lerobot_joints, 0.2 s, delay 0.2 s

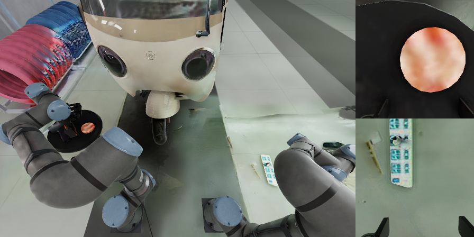R joints -146 -103 -110 -57 90 -51, 179 -759 254, 0 0 -100, -10 -100 0, 88. L joints -36 -87 -100 -82 90 118, 388 548 424, 0 0 -100, -90 -43 0, 88. Camera -76 -34 1124, 62 0 -79, -1 -100 -1
{"right_j1.pos": -146.4, "right_j2.pos": -102.7, "right_j3.pos": -110.0, "right_j4.pos": -57.3, "right_j5.pos": 90.2, "right_j6.pos": -51.3, "right_grip.pos": 100, "left_j1.pos": -36.5, "left_j2.pos": -87.3, "left_j3.pos": -100.1, "left_j4.pos": -82.2, "left_j5.pos": 90.1, "left_j6.pos": 117.9, "left_grip.pos": 100}

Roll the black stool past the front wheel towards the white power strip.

{"right_j1.pos": -146.4, "right_j2.pos": -102.7, "right_j3.pos": -110.0, "right_j4.pos": -57.3, "right_j5.pos": 90.2, "right_j6.pos": -51.3, "right_grip.pos": 100, "left_j1.pos": -35.9, "left_j2.pos": -71.2, "left_j3.pos": -113.3, "left_j4.pos": -85.4, "left_j5.pos": 89.8, "left_j6.pos": 120.4, "left_grip.pos": 100}
